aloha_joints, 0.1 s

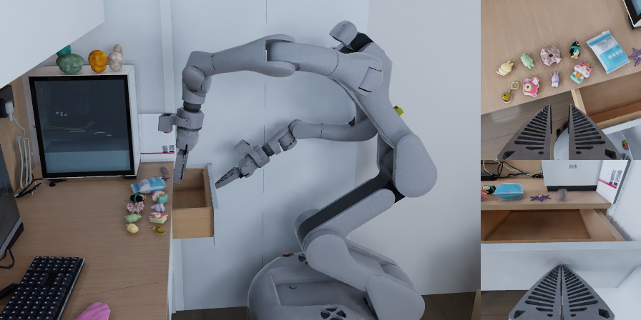R joints -90 1 2 -137 0 -42 2, 441 -243 -58, 81 0 -58, -1 -100 -1, 0. L joints -62 28 122 -76 -158 54 44, 592 106 124, 20 -5 -98, -27 -96 -1, 32. Camera 561 1720 768, -10 -93 -34, -99 11 0
[-1.078, 0.482, 2.124, -1.326, -2.765, 0.943, 0.762, 0.27, -1.570, 0.010, 0.043, -2.388, 0.003, -0.734, 0.043, 0.00]

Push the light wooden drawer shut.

[-1.079, 0.482, 2.126, -1.326, -2.766, 0.943, 0.761, 0.28, -1.441, 0.005, 0.038, -2.328, -0.002, -0.798, 0.038, 0.00]
